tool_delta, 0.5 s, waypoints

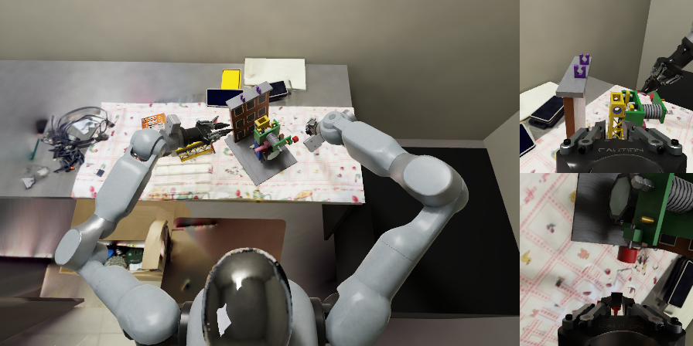R 185 1070 680, -15 84 51, -59 -49 64, 16. L -112 974 635, 78 41 47, 53 -5 -85, 24. Camera 1221, 0 90 43, 100 0 0

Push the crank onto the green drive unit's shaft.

R535504437503517567484 L500500500500500500501
